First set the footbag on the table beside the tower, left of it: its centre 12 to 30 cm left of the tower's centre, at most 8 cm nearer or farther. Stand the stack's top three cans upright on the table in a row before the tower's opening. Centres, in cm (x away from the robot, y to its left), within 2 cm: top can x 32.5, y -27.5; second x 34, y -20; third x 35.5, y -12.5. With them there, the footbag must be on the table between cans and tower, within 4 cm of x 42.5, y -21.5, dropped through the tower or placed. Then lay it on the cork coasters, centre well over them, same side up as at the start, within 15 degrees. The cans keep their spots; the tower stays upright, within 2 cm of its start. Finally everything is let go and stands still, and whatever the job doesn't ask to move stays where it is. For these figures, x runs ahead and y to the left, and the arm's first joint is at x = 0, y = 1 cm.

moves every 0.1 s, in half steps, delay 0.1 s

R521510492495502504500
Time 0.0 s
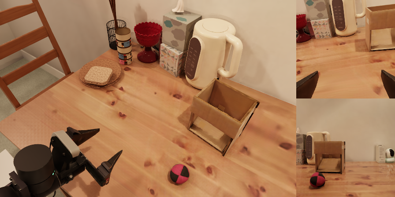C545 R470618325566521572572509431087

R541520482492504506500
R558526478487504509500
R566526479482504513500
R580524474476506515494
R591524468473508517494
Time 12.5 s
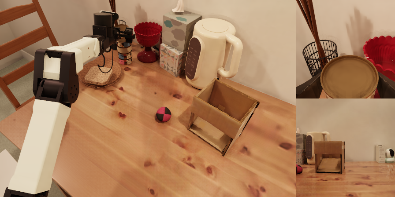C545 R468612460525528593596501473067

hold
R507502480
R513504461
R522502435502506499490
R535502415502512499490
R542504395502520499490
R547506381504526499490
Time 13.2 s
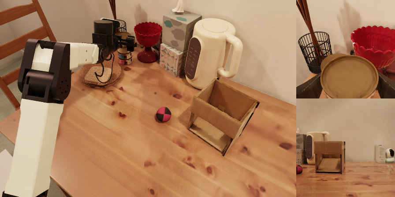C545 R472614445529530591595501469067

R552508375504532499490
R554508374504534499490
R556508373502538499490
R556510373502540499490
R557514372502542499490
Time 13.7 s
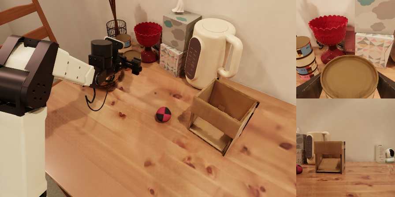C545 R483617413552529580584501446067

R559518370503544500490
R559520370503546500490
R559520370502546499490
R562520371502546499490
R562522371500548500490
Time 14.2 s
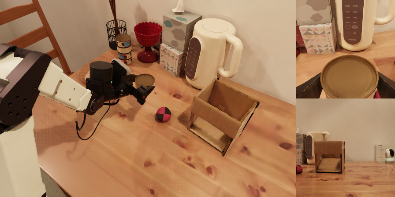C545 R496621382577528558560500420067

R562522371500546500490
R560526369500546500490
R562526371500544500490
R562528371500542500490
R561528374502540499490
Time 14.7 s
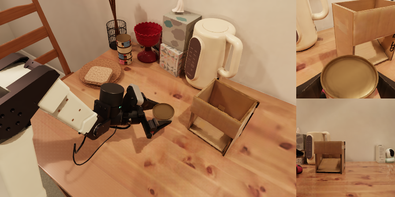C545 R511627351592528527528500404067

R561530374500538500490
R561536374498534501490
R559538378498530501490
R557542384498524501490
R556544390498520501490
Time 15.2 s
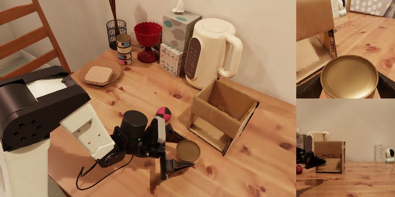C545 R527634321596528499498502400067

R544558421498510501490
R529568449
R513562481
R507546492
R503530500
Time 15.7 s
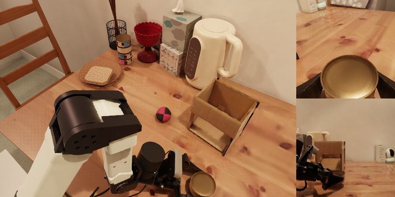C545 R535647306596528492491502400067

R499524498
R498516497497498502515
R496512498497498502515
R496510498497500502511
R493516498496500505500
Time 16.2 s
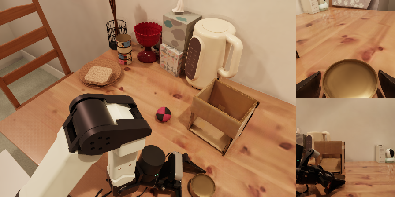C545 R536649306596526493492504400080

R492518496495500506500
R492516496495500506500
R492514496496500505500
R495510496
R499506498
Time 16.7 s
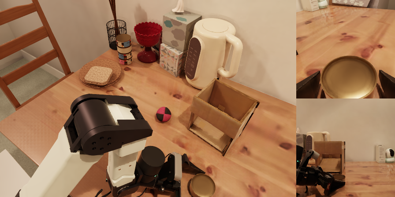C545 R535651306596527493492502400081

hold
hold
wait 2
R493480500
R483460500
R469432515500498500500
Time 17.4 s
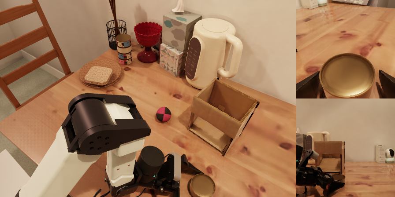C545 R534649306596529493492501400081

R458422528500496500500
R443440564500486500500
R433464591501480502500
R429478609501472502505
R431478610501470502505
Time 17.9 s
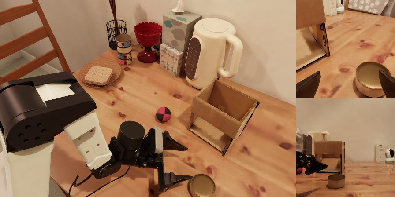C545 R522636321596528504504500400082

R434480613501468502500
R435478614503464500500
R436480616503462500500
R437478620503458500500
R435478624501454502500
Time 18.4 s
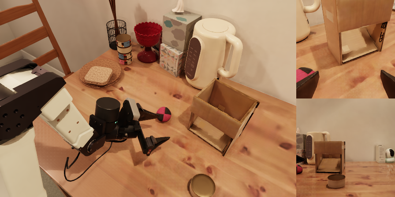C545 R505632349590529532534500406085

R435478624501454502500
R436480626501452502500
R438484625500452503500
R438486625498452501500
R436486626498452501500
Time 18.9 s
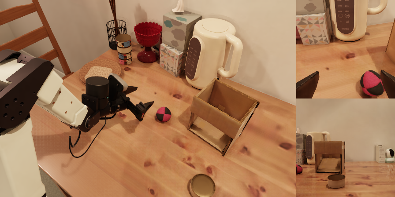C545 R491627379572529563565501424085

R436488626498452501500
R437488628498454501500
R439488626498456501500
R439488626498458501500
R440488625498462501500
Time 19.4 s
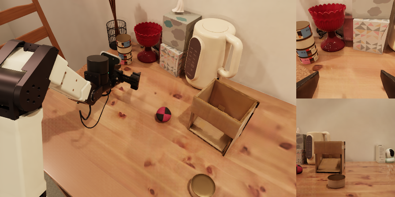C545 R478624410545530584588502452085

R442490624498466501500
R448494612497472500500
R453496601496476501500
R463498579497486502500
R471500558498494501500
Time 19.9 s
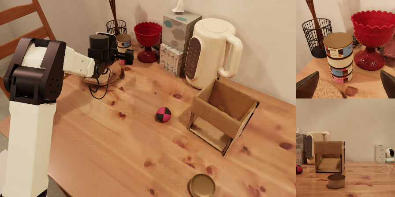C545 R466621438525531592596502473085

R485502531
R495502511
hold
hold
hold
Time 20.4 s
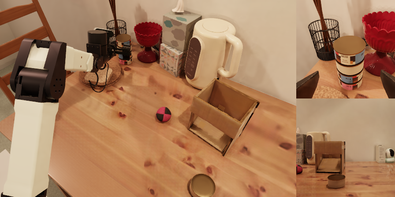C545 R463622443523532592597501475085

hold
hold
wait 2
R504504522
R510510545
R516520563
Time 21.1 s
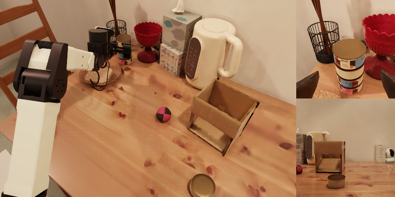C545 R464621447524530592597501475085

R519524573
R517524567
R514524557
R510520537
R505518521
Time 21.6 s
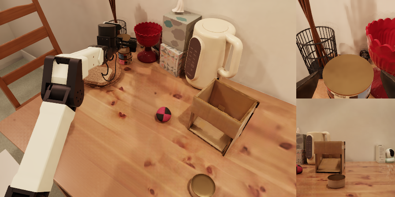C545 R469625463524530592597502474085

R501510509496498501467
R497506502497498500467
R496504501498498501481
R496504501498498501487
R495486496498498501486
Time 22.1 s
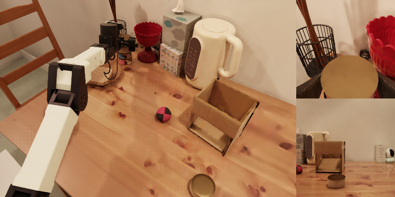C545 R470626465524531592597502474067

R493468490500498500486
R490462475
R488454467
R491454481507498500490
R495460496509498499490
